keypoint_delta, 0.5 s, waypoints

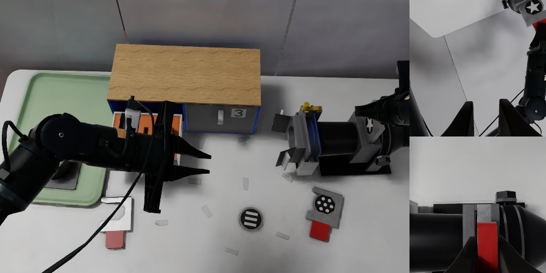R 371 740 430, -1 87 50, 100 0 3, 11. L -6 594 248, 85 52 6, 15 -34 93, 17. Camera 956, 0 90 45, 100 0 0

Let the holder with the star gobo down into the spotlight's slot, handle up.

R501520501509501499487502498 L500500501500500503499502494
